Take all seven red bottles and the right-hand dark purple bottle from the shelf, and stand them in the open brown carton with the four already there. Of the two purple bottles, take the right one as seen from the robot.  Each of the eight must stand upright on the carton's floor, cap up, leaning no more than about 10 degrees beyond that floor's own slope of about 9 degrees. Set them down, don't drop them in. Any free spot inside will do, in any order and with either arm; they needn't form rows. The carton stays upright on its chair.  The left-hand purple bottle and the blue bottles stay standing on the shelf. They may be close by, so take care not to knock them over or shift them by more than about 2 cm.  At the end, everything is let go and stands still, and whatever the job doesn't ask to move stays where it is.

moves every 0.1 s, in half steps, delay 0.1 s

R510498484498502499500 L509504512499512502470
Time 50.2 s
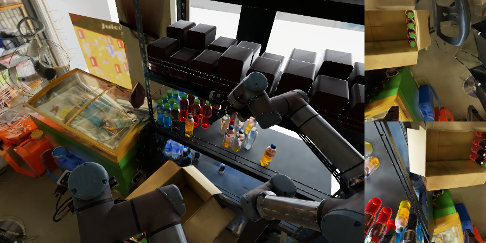C542 R539659431467587536426500433087 L427661332468589533425498434087

R521494467495504496500 L519508524496524505470
R541490441491508495500 L535514549494546511470
R556486416488510491500 L550520567493564514490
R577480388485512488500 L569526591492586521479
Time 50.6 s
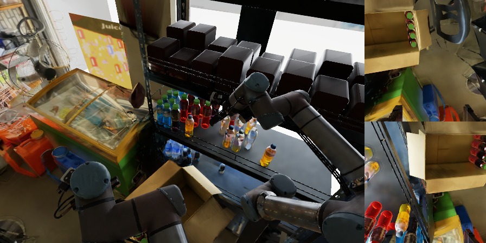C542 R542659426469589534425499434087 L429662336470589535418495443063

R593480364482514485500 L581530609492602527494
R605482349482516485500 L593534624492614533500
R612484339481516482500 L601538631494622538500
R607488348482516485500 L605538637497624544500
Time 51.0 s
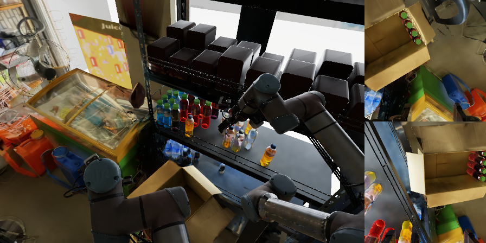C542 R553657410477593529421499439087 L439666349477587544403484482057

R601492358484514486500 L609540638500626547500
R585494380488512487500 L611538639502624552500
R573496399491510490500 L613538639505624555500
R549498431494508493500 L613538639508622558500
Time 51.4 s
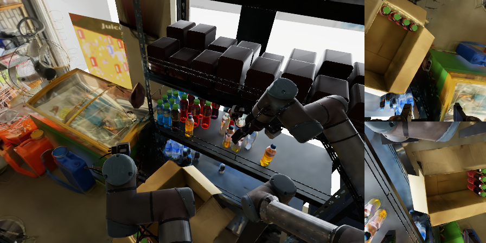C542 R565656394484596524417500444087 L451670366486583554412465532057

R533498457498504495500 L615538640511620562500
R518498475 L615538640514618565500
R509496486 L615538638518616568500
R505496493 L617538639520612573500
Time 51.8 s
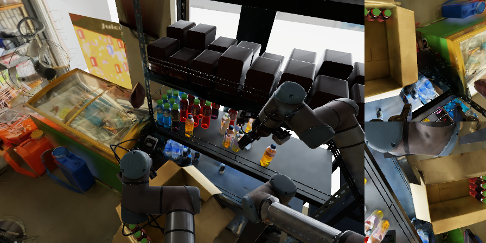C542 R568657389486596522416501445087 L465674383495578563449444565057

R503496497 L618536637524610575500
R501496498 L620536638526606580500
L620536638528604581500
L620536638530600586500
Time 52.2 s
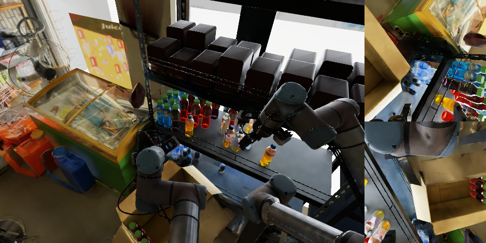C542 R569656388486596523417501445087 L479678400502570571502429570057

L620536638534598587500
L620534638537594590500
L622534637538590593500
L622534637541586596500
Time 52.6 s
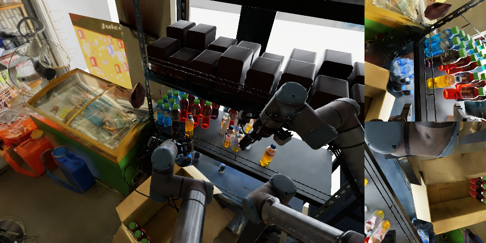C542 R569656388486596523417501445087 L493683416508562578553431549057

L624532639545582598500
L622532637546578600500
L622532637548574601500
L615528628546566596500
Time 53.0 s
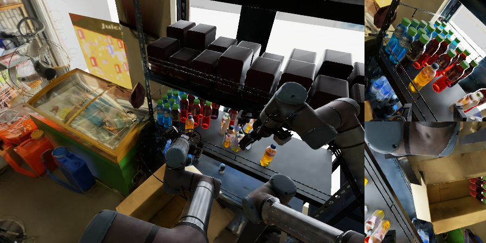C542 R569656388486596523417501445087 L508686433513551585588455513057

L608526618546558589500
L591524601540548577500
L579520587535540566500
L554516561525526548500
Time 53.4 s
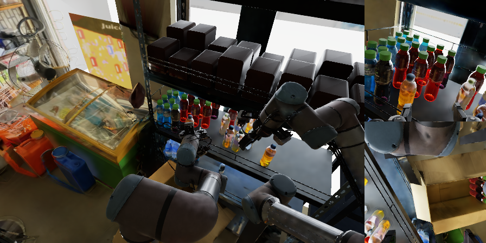C542 R569656388486596523417501445087 L520689447518540590598489485057

L535510538517516530500
L520506522509508516500
L511502510504504508500
L506502507
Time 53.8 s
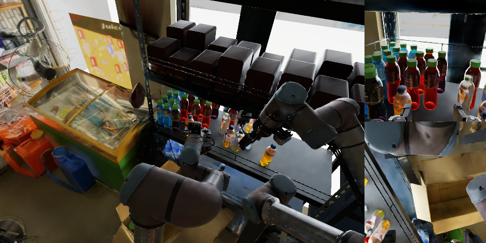C542 R569656388486596523417501445087 L524690451519537591598502479057

L503500503
hold
hold
hold
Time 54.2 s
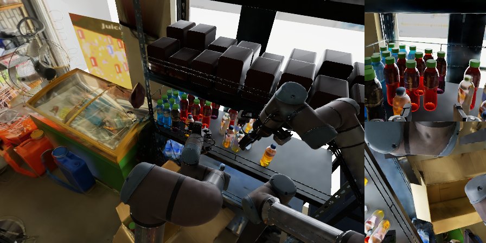C542 R569656388486596523417501445087 L524690452519537591598503478057

hold
L506510519500498496500
L511516538498496493500
L523530577498496493500
L531540607498496495500
L541552643496496499500
L549560669496494500500
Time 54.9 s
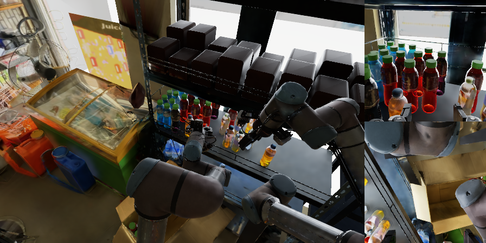C542 R569656388486596523417501445087 L528694461519537591598501479057

L552560688496494500500
L557560698494494500500
L555548693494494500500
L552536683494494500500
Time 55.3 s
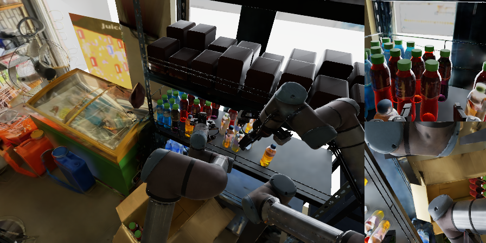C542 R569656388486596523417501445087 L534701484517539590598500482057

L544520659493496502500
L538508635493496502500
L525502594
L514500561
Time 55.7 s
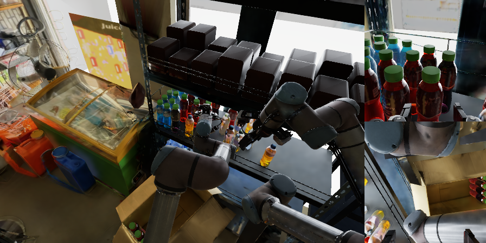C542 R569656388486596523417501445087 L540703503515542589599500483057

L507500532
L501500515
L500500506
hold
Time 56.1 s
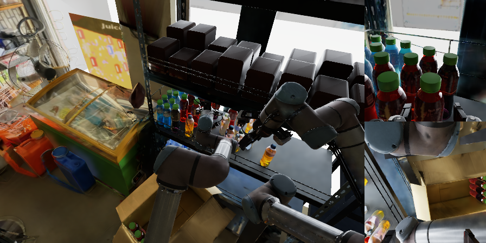C542 R569656388486596523417501445087 L541703507514543589599501484057

L498500495
L498500495
L498500493
L498500495
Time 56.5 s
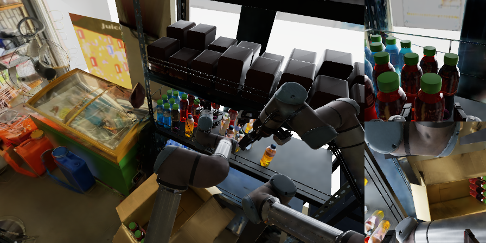C542 R569656388486596523417501445087 L541704507514543589599501484057

L500496496
L501494498
L500494500
hold
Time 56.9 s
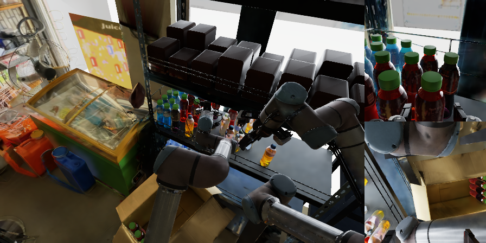C542 R569656388486596523417501445087 L540704507514543589599500484057

hold
hold
hold
L508496520
L513492539
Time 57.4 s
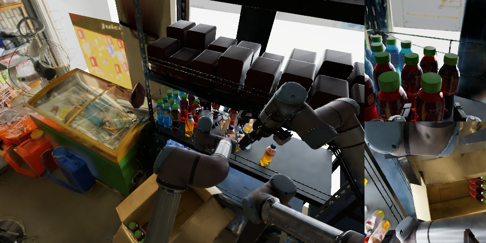C542 R569656388486596523417501445087 L541703507514543589599500484057

L518506573
L521524599
L522532608
L519538609
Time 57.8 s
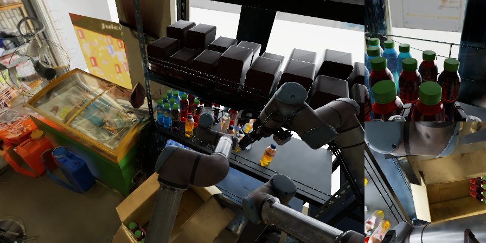C542 R569656388486596523417501445087 L543703516514542589599500484057

L516536591499500502500
L512534572500502506500
L508526548500502506460
L504520529500502506460
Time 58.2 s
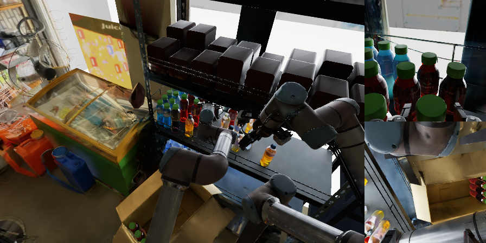C542 R569656388486596523417501445087 L545706526514542589599502483057

L503516516500502504460
L502512507
L501512503499500502460
L500512500498500499460
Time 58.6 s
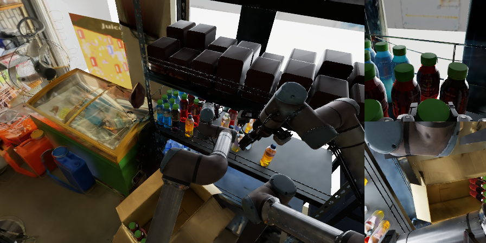C542 R569656388486596523417501445087 L545706528514542590598503483041

L500512500498500499460
L500512500498500499460
L500510500
L500510500
L500510500
L501510498
L501510498
L501510498
L501510498
L501510498
L501510498
L501510498
L501510498
L501510498
L501510498
L501510498
L501510498
L501510498
L501510498
L500494489500504500490
L499478480502510501490
L493470455500514500490
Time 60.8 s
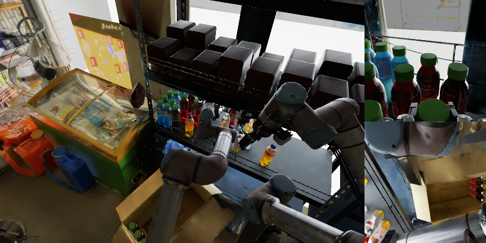C542 R569656388486596523417501445087 L545706528515542590598503482041

L485462431500516500490
L468466397500508500490
L452470369503500499490
L440476350505496498490
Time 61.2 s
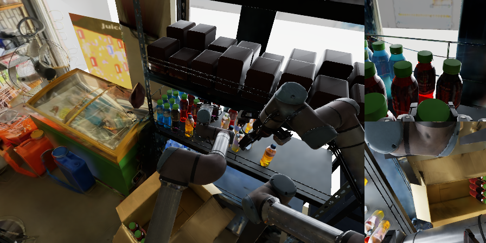C542 R569656388486596523417501445087 L543704519519543588597503477041

L433486341505494498490
L436478349
L442470362503500499490
L456446392501504498490
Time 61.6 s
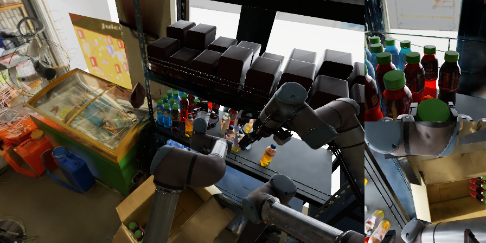C542 R569656388486596523417501445087 L535704501518542589598503479041

L468424418501506498490
L477392440503510499490
L482368455505512498490
L473366452503508497490
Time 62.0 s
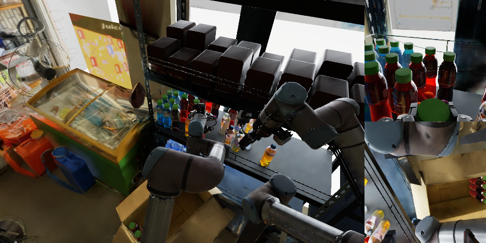C542 R569656388486596523417501445087 L532695492521542588597503476041

L463370444500504496490
L440394425497494497490
L421416409495484496490
L405454399495474496490
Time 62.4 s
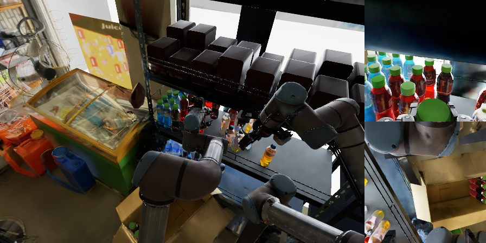C542 R569656388486596523417501445087 L527682485522542588597502475041

L393486392497466497490
L385528390499456497490
L381558388501450498490
L379592389503442499490
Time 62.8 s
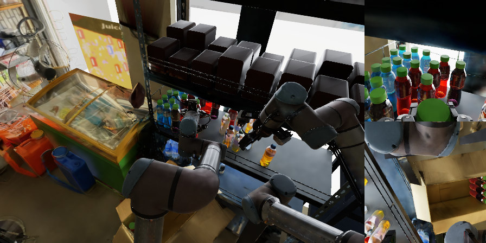C542 R569656388486596523417501445087 L514682473509544589600500490041

L377618389502438501490
L378640391502434501490
L382654393502432501490
L384664393502432501490
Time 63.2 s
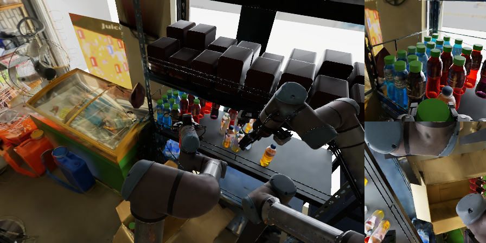C542 R569656388486596523417501445087 L499698461485544589599501516041

L388670393502434501490
L389672391503434499490
L391674392503436499490
L393674390504436500490
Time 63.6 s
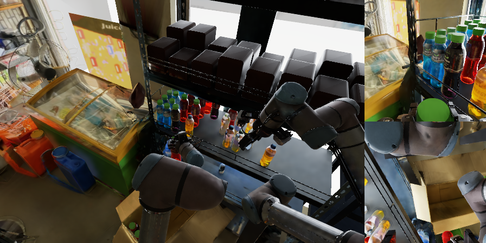C542 R569656388486596523417501445087 L486719448461544581590501543041

L396676389504438501490
L398676390504438501490
L400676389502440501490
L402676389502442501490
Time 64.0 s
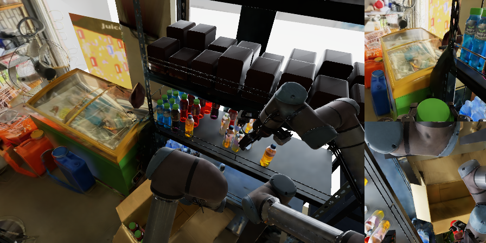C542 R569656388486596523417501445087 L473741435442544569576501565041

L405676388502444501490
L411668395502448501490
L417658401502452501490
L427634416502460501490
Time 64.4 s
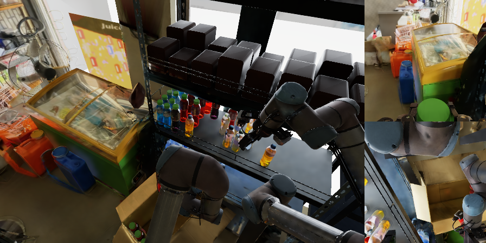C542 R569656388486596523417501445087 L462763423428544554560500580041

L437614428502466501490
L455578447502476501490
L472548466502484501490
L483524481502492501490
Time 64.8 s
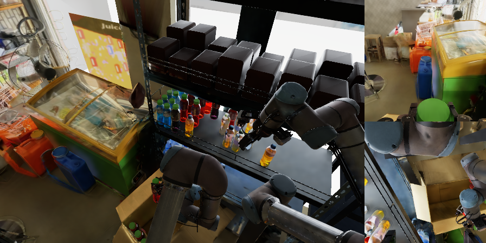C542 R569656388486596523417501445087 L456776415421543544549500587041

L493510491
L495502496
hold
hold
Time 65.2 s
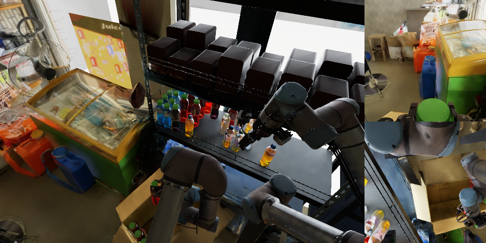C542 R569656388486596523417501445087 L455777414420543543547500588041

hold
hold
hold
hold
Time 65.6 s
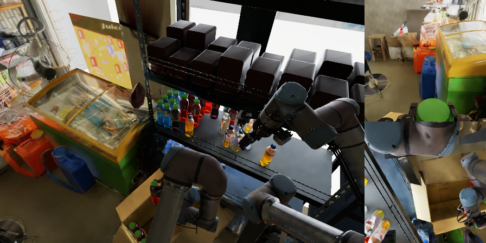C542 R569656388486596523417501445087 L454777414420543543547500588041

L493518491498496499490
L483536481497490501490
L467572462497482501490
L454604447499474502490
L441632434500468500490
L431650426500462500490
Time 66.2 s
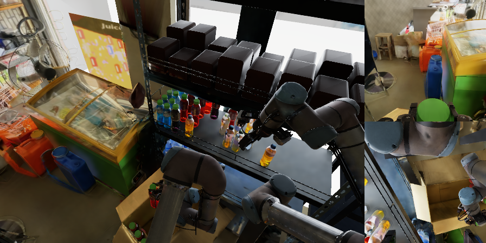C542 R569656388486596523417501445087 L450786409417543536540500592041

L427662420501460498490
L425668419501456496490
L425676419503454491490
L427680420506452485490
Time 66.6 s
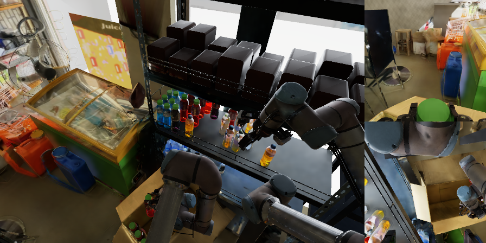C542 R569656388486596523417501445087 L442805400413544522524499597041

L432684424507452481490
L435688427508452477490
L446678439508458477490
L454666451508464479490
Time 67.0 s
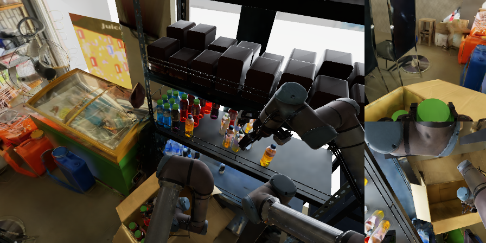C542 R569656388486596523417501445087 L433826391414550506504495600041

L468642465506474483490
L479622477506484485490
L481596482502490490490
L481574487503494492490
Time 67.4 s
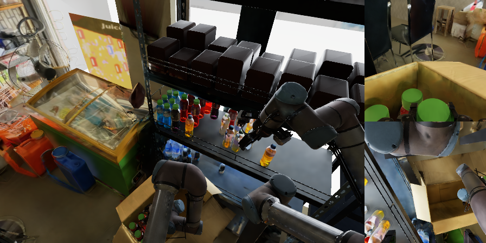C542 R569656388486596523417501445087 L429843387417556499494492599041

L484550490500496496517
L490532492499498497517
L495518496498498499517
L497510497500500500517
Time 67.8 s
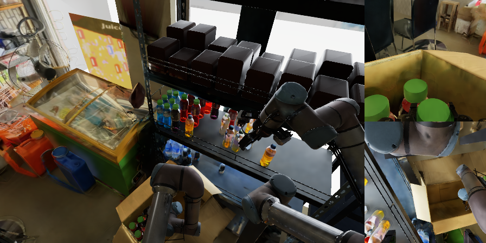C542 R569656388486596523417501445087 L428848386418558498492492599041

L499506497500500500517
L500506496
L501504498
hold
